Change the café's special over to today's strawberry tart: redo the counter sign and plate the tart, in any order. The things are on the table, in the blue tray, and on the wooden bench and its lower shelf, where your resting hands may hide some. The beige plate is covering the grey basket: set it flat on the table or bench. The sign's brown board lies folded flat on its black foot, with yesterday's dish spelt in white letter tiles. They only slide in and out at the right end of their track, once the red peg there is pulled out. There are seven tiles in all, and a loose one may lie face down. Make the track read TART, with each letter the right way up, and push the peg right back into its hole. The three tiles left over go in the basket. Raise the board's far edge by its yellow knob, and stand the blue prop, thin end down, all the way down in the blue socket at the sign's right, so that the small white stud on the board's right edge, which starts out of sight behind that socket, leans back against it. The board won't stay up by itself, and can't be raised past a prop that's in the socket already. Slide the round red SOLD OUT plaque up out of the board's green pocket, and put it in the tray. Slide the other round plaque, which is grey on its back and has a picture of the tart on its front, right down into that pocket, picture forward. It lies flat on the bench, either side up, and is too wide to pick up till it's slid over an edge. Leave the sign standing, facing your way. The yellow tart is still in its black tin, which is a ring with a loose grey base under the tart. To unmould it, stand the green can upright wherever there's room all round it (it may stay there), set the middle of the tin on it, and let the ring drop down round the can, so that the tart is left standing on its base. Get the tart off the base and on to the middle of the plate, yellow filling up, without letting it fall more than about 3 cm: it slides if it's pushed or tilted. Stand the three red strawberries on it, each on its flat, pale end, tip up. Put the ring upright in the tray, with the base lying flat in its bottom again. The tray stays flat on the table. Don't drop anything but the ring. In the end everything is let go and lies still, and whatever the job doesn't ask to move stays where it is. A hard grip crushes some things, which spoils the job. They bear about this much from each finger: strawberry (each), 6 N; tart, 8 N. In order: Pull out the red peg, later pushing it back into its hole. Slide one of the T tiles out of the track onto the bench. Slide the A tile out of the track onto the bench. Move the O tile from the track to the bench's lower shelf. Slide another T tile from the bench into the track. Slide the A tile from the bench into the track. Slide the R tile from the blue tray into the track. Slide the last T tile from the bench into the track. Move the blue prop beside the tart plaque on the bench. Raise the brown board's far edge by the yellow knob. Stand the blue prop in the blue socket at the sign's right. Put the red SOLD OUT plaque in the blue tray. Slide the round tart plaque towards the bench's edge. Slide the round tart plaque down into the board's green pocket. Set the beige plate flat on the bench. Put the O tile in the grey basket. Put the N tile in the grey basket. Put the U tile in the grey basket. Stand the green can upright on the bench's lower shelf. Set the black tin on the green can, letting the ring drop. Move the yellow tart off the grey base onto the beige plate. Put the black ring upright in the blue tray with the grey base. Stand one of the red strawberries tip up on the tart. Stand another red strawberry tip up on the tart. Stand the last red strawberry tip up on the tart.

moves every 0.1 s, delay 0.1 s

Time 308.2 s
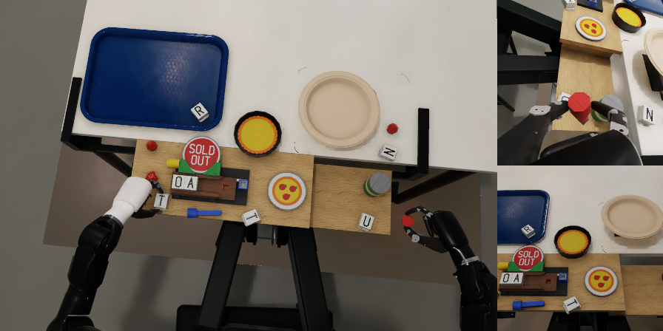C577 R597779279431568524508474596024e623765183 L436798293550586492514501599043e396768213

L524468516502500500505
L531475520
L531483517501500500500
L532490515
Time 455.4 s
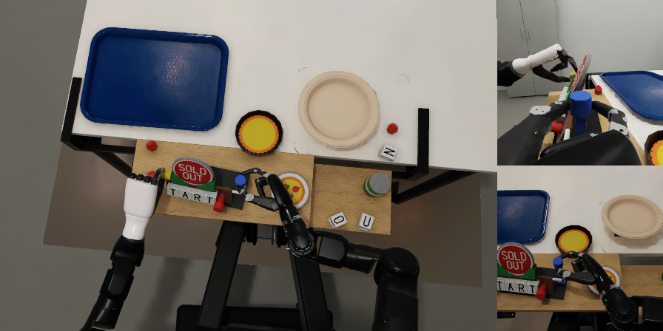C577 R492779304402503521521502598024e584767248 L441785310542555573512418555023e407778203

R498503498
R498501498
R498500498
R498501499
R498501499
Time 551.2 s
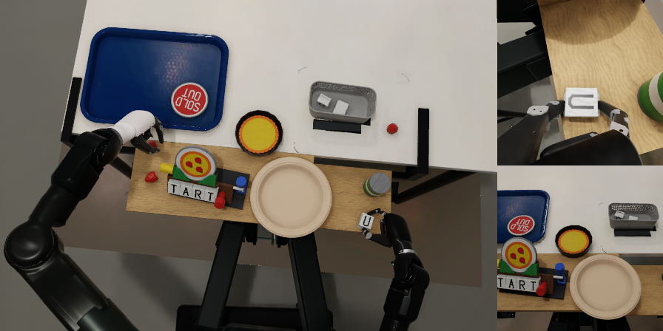C577 R583823282442579521535500594036e580794191 L440775326546583468517527595021e397712259

hold
R500489500
R500478500
R501462504501496493490
R501452509502491487490
R500450517504488484490
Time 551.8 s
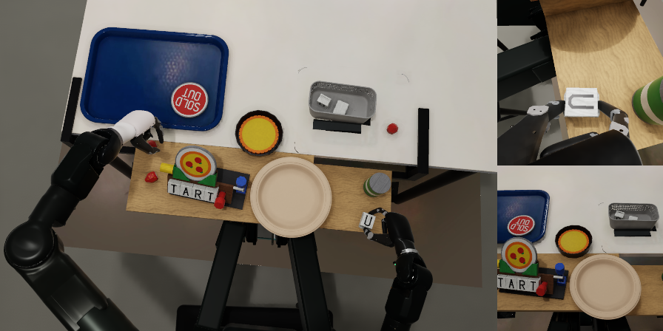C577 R582814282445581519532499595036e582793193 L440775326546583468517527595021e397712259

R499455522504488483490
R498462526504488484490
R498466528504489484490
R499472530503489483490
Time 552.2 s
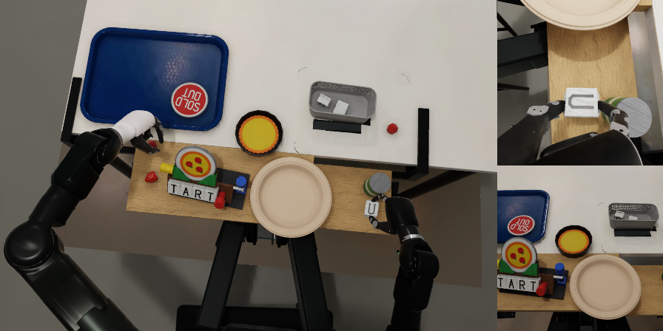C577 R582800289461591515515490598036e590789204 L440775326546583468517527595021e397712259

R497475531503488483490
R497478531503488483490
R497480531503488484490e522475533
R498482531503488484490e523472531
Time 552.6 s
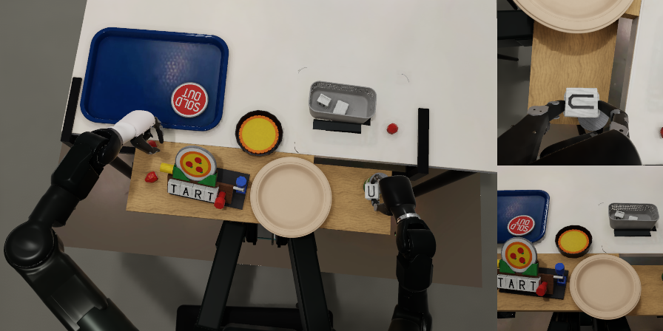C577 R580791302482597513494485599036e597781218 L440775326546583468517527595021e397712259

R501482532504488482490
R500484533504488482490
R498486533503489483490
R498487533503489484490e509472530
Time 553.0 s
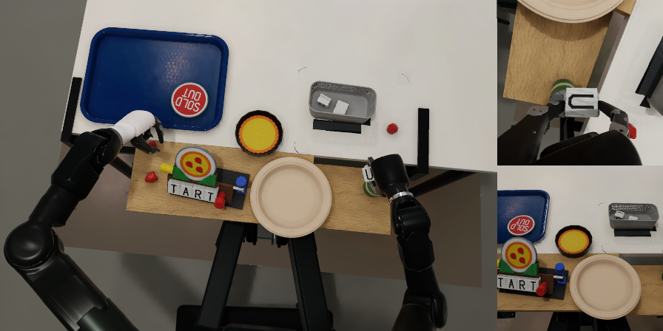C577 R580788312499599515477485596036e602773228 L440775326546583468517527595021e397712259

R498488534504489484490e509470529
R500489533504489482490
R500490533503489482490
R497491533503489484490
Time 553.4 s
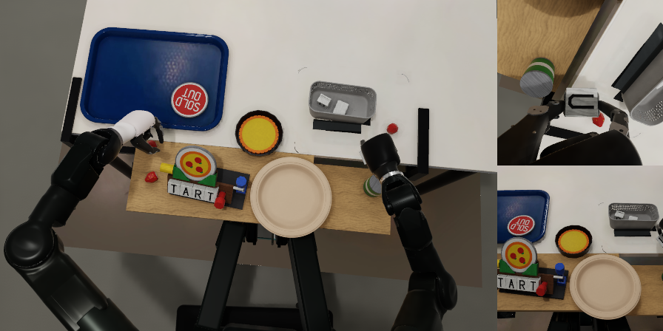C577 R578785324518596521459489590036e603764238 L440775326546583468517527595021e397712259

R498491533503489484490
R496493532503489484490e500467526
R494494532504489484490e499465526
R497494532504489482490
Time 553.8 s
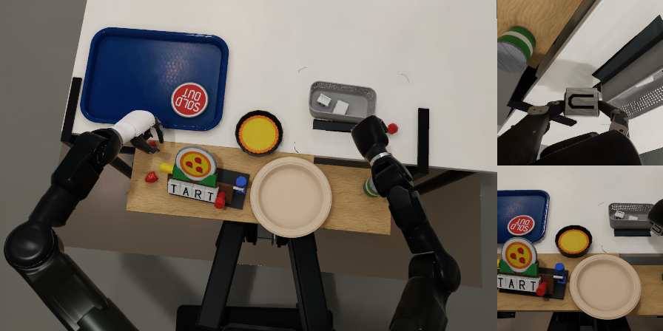C577 R576785336534590528442496582036e601755247 L440775326546583468517527595021e397712259

R502493532504490482490
R498496530503489483490
R493498529503488484490e484470523
R494500528503489484490e482470523
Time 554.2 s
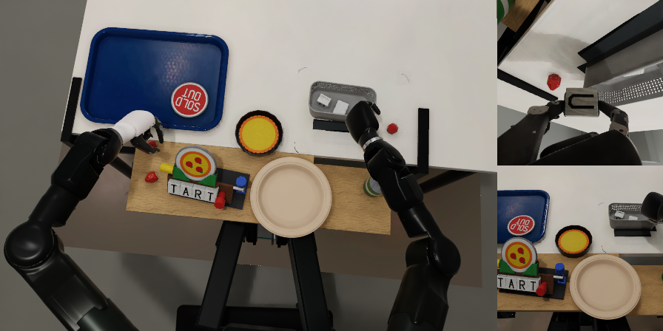C577 R577785347549578539431508572036e597746256 L440775326546583468517527595021e397712259

R499497528504490483490
R498498526504489483490
R495503521503489483490
R496511514501493488490
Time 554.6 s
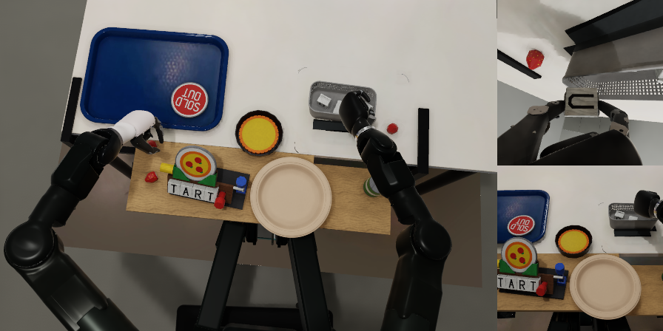C577 R577787358559563551423523560036e589739263 L440775326546583468517527595021e397712259

R497515509501496494490e479498508
R498514506501498497490e483499506
R501510505501499497490
R500507505
